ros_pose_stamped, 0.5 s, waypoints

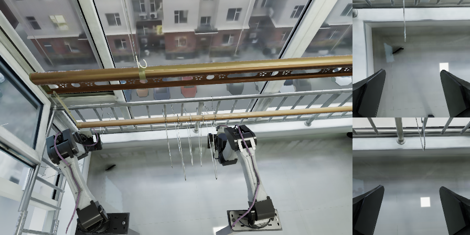R 482 -258 -209, 86 -1 -51, 0 -100 3, 87. L 475 509 -205, 75 -3 -66, 1 -100 6, 87. Camera -105 12 961, 55 -1 -84, -2 -100 0
right_pose: {position: {x: 0.4818, y: -0.2579, z: -0.2089}, orientation: {x: 0.870, y: 0.010, z: 0.492, w: 0.013}}
right_gripper: {position: 0.0870}
left_pose: {position: {x: 0.4746, y: 0.5093, z: -0.2052}, orientation: {x: 0.910, y: 0.019, z: 0.413, w: 0.025}}
left_gripper: {position: 0.0870}

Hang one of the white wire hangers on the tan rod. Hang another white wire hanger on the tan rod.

right_pose: {position: {x: 0.5404, y: -0.2639, z: -0.2571}, orientation: {x: 0.894, y: 0.025, z: 0.446, w: -0.009}}
left_pose: {position: {x: 0.5059, y: 0.4981, z: -0.2572}, orientation: {x: 0.902, y: 0.028, z: 0.431, w: -0.003}}
